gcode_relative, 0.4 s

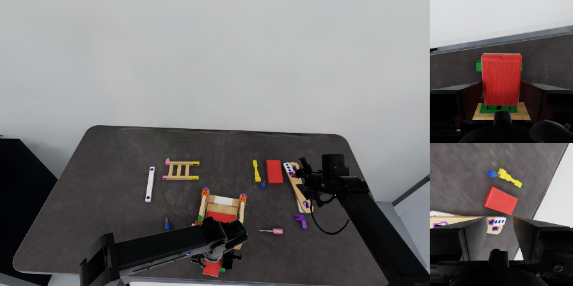R 388 -245 191, 56 28 -78, 68 39 62, 32. L 139 43 77, 2 0 -100, 15 99 1, 50. Camera -55 41 886, 66 1 -75, 4 -100 2

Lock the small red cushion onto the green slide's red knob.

T1 G91 G1 X0.0 Y0.0 Z0.0 A0.0 B0.0 C0.0 S33.2
T2 G91 G1 X0.0 Y0.1 Z-0.5 A0.0 B0.0 C0.0 S8.1
